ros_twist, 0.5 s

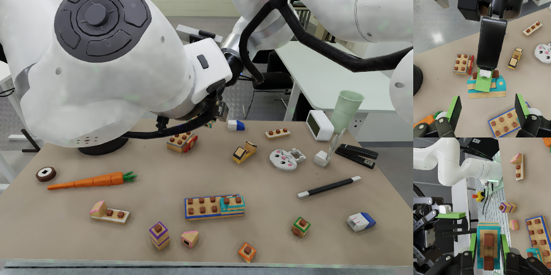R 407 18 263, -70 50 -51, 54 -11 -84, 32. L 367 22 288, 71 -18 -68, -29 -96 -5, 76. Camera -64 7 562, 78 -1 -62, -1 -100 1

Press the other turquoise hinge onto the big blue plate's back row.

right_twist: {linear: {x: -0.088, y: 0.010, z: -0.058}, angular: {x: -0.01, y: -0.52, z: 0.09}}
right_gripper: {position: 0.000}
left_twist: {linear: {x: -0.074, y: 0.072, z: 0.078}, angular: {x: 0.05, y: 0.23, z: -0.02}}
left_gripper: {position: 0.076}
